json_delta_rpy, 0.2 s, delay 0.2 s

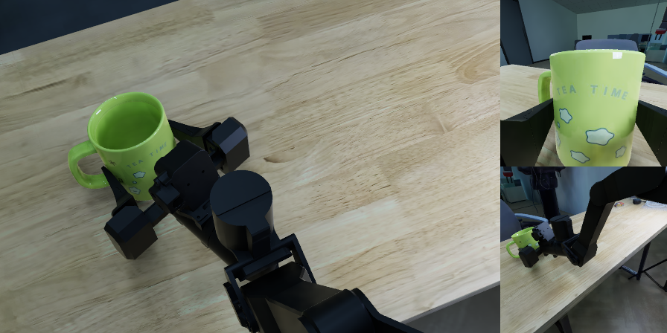R 650 111 50, 92 39 -10, 39 -92 -1, 83. Camera 273 132 721, 41 -17 -89, -38 -92 0

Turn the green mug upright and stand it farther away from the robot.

{"arm": {"position": {"x": 0.2, "y": -0.4, "z": 3.1}, "rotation": {"roll": 0.1, "pitch": -0.4, "yaw": 0.1}, "grip": 0.93}}
